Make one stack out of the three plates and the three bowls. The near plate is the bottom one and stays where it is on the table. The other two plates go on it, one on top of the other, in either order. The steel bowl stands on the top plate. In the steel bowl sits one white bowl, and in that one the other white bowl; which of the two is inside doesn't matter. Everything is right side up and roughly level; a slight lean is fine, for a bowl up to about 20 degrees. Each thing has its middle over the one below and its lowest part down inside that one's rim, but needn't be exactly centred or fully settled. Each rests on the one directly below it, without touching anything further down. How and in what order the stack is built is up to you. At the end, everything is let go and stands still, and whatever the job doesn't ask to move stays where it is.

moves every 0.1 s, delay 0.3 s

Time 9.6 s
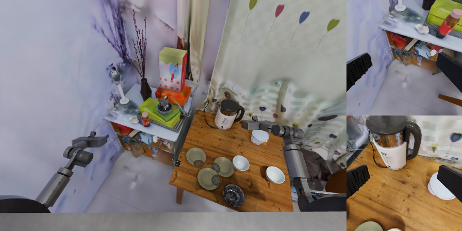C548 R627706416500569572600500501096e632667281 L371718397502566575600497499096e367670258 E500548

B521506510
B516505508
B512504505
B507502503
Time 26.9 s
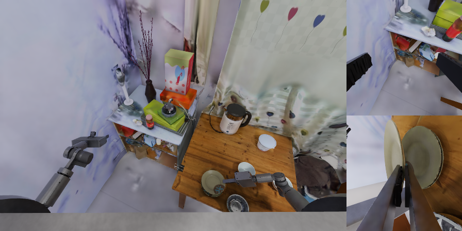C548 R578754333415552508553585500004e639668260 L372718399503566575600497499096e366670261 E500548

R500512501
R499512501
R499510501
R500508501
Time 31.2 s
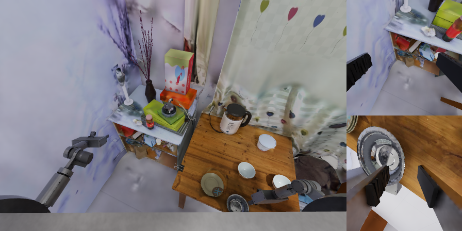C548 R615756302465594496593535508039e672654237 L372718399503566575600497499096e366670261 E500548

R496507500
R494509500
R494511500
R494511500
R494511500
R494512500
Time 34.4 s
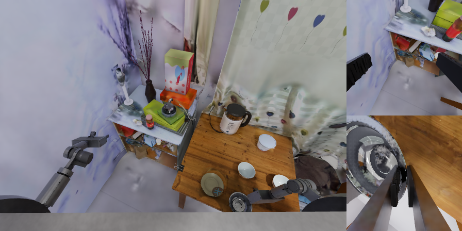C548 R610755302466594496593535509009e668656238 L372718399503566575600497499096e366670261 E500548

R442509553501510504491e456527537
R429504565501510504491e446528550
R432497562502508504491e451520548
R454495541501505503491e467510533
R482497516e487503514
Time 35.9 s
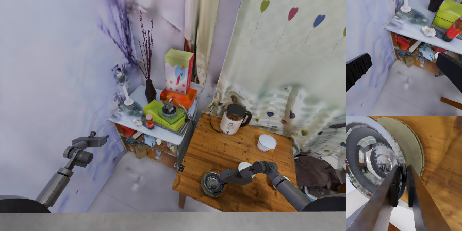C548 R577760332460592502591540492009e644668261 L372718399503566575600497499096e366670261 E500548

R499507500
R499505500
R500502500500500500516
R500500500500500500516
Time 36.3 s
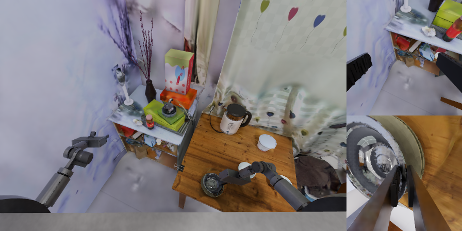C548 R576764332459591501591541492009e642668263 L372718399503566575600497499096e366670261 E500548

hold
hold
hold
hold
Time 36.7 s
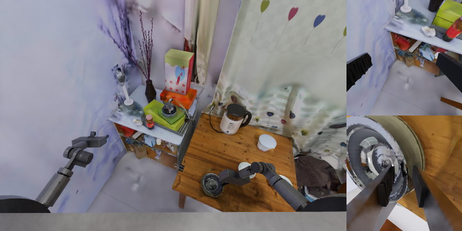C548 R576765332459591501591541492025e642668263 L372718399503566575600497499096e366670261 E500548

R501497500
R503494500
R504492500500500500515
R505490500500500500515
R504490500
R503491500
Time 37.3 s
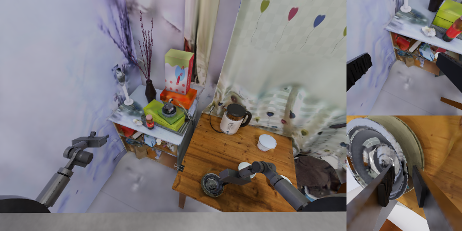C548 R577763332459591501591541492030e643668263 L372718399503566575600497499096e366670261 E500548

R502490500
R501489500
R501490500
R501490500
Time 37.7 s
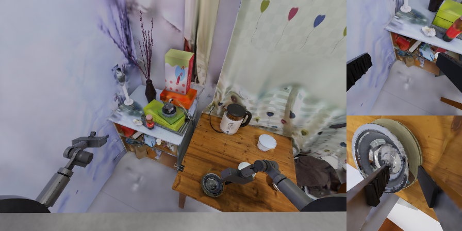C548 R578758332459591501591541492039e645668262 L372718399503566575600497499096e366670261 E500548

R500489500
R500489500
R501495501
hold
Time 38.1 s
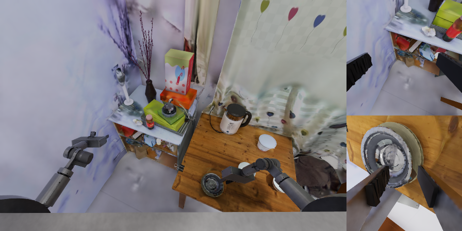C548 R578753332459591501591541492039e646667262 L372718399503566575600497499096e366670261 E500548

hold
hold
hold
R537504508498510498500e516496495
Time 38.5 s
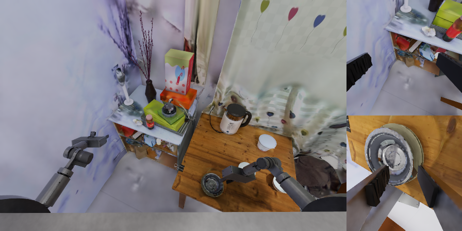C548 R578752332459591501591541492039e649666261 L372718399503566575600497499096e366670261 E500548

R619507525497531493500e549483485
R677498534498543489500e571471480
R607494518499524493500e542481490
R560492510501513496500e523487495
R538494507501509498500e515492496
R511499500
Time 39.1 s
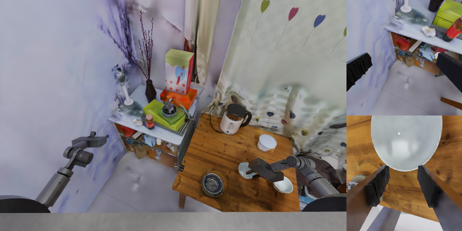C548 R627752342472595513583531453039e666660256 L372718400503566575600497499096e366670261 E500548

hold
hold
hold
R499504501
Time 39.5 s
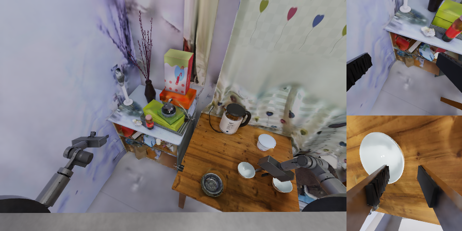C548 R639750345475595517579530446039e671657255 L372718399503566575600497499096e366670261 E500548

R497507502
R496509502
R496511503
R496512503
R496512502
R496511502
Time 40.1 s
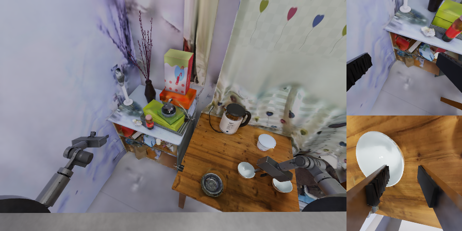C548 R638753345475596517579530446039e669658256 L372718399503566575600497499096e366670261 E500548

R496510502
R497507501
R498506501500500500484
R498508501500500500484
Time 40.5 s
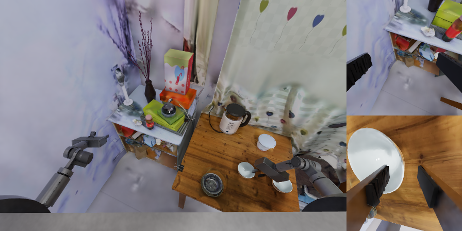C548 R637758347475596517579530446039e667660258 L372718399503566575600497499096e366670261 E500548

R498505500
R498503500
R498504501
R499502501500500500475
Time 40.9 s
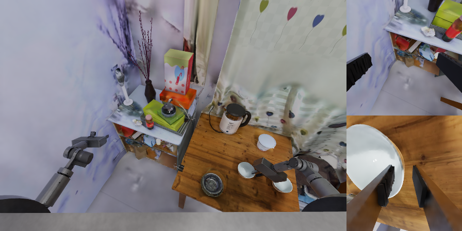C548 R636761347475596517579530446025e665661259 L372718399503566575600497499096e366670261 E500548

R499500500500500500475
hold
hold
hold
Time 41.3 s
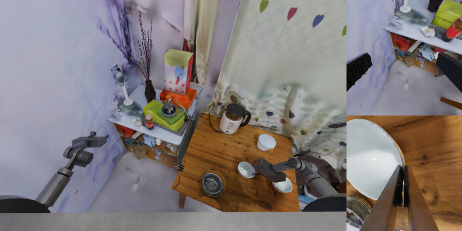C548 R636762347475595517579530446002e664661260 L372718399503566575600497499096e366670261 E500548

R500497500
R500493500
R500490500
R501488500
R501487500
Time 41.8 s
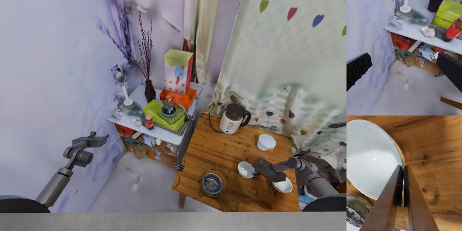C548 R635761347475595517579530446002e664661259 L372718399503566575600497499096e366670261 E500548

R501487500
R501493501
hold
hold
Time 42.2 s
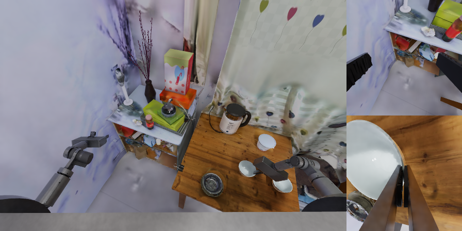C548 R635756347475595516579530446002e666660258 L372718399503566575600497499096e366670261 E500548

hold
R491498499500499500499e498501501
R466494494499497500499e494503501
R438488488499494500499e489506503
R419481482500493500499e486508503
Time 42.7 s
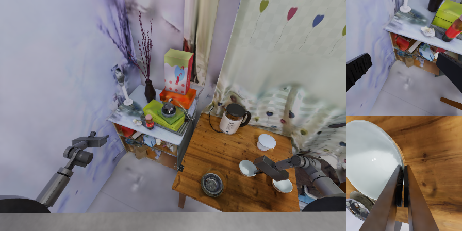C548 R635755347475596516579530446002e667660258 L372718399503566575600497499096e366670261 E500548

R410475475501492500499e484508504
R411471469503492500499e484508504
R422471468504494501499e486507504
R440475472503495502499e489505504
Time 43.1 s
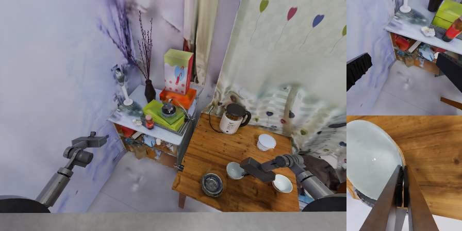C548 R606748340475596513583529452002e662662259 L372718399503566575600497499096e366670261 E500548

R465484482502497502499e493503503
R487494494e497501501
R498500499
hold
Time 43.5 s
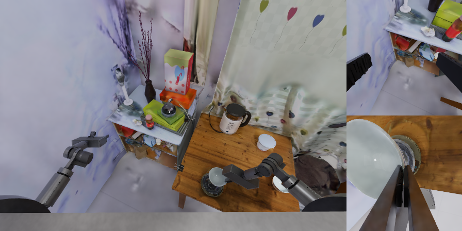C548 R576737328472595516586532461002e657665261 L372718399503566575600497499096e366670261 E500548

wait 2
R500504500499500499499
R500508500
R499510500
R499511499
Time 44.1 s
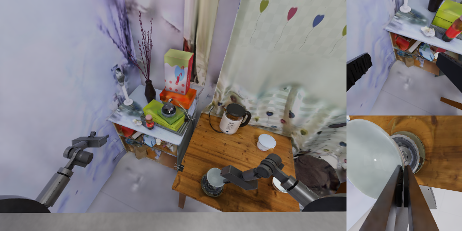C548 R575737327472595516586532461002e656665261 L372718399503566575600497499096e366670261 E500548

R499512499
R499513499
R499512499
R499512500
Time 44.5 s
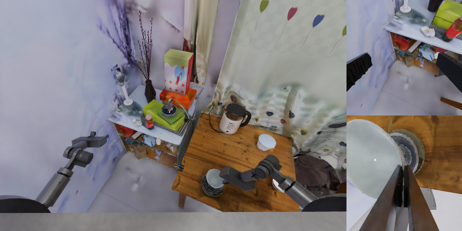C548 R574741327472595515586532461002e655665261 L372718399503566575600497499096e366670261 E500548

R500512500
R500512499
R500512499
R500512499
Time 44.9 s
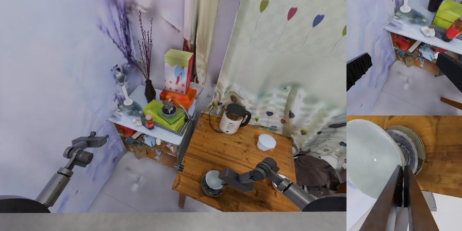C548 R574747327472595515586532461002e654666260 L372718399503566575600497499096e366670261 E500548

R500512500
R499512500
R499511500
R500509500
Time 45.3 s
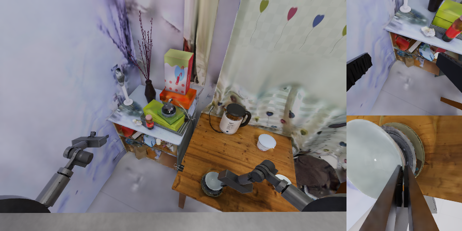C548 R574752327472595515586532461002e653666260 L372718399503566575600497499096e366670261 E500548

R500507499
R499505499
R499502500499500500523
R500500500499500500523
